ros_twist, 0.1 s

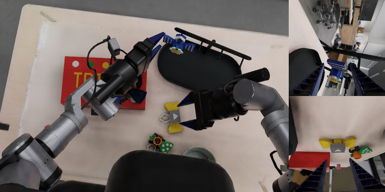R 306 -88 70, -13 57 -81, -97 -24 -1, 55. L 516 12 149, 81 -49 -32, 31 -9 95, 64. Camera 137 10 1222, 18 2 -98, 14 -99 0

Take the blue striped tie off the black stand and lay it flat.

right_twist: {linear: {x: 0.000, y: 0.000, z: 0.000}, angular: {x: 0.00, y: 0.00, z: 0.00}}
right_gripper: {position: 0.056}
left_twist: {linear: {x: 0.021, y: -0.016, z: -0.003}, angular: {x: 0.00, y: 0.00, z: 0.00}}
left_gripper: {position: 0.064}
